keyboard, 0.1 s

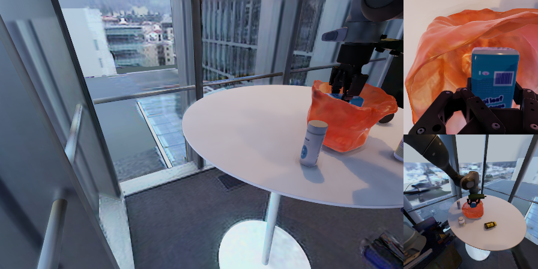R 414 224 572, -3 100 -1, -13 -1 -99, 60. Camera 333, -2 49 87, 100 4 0

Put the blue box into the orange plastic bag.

> d1 f11 x40
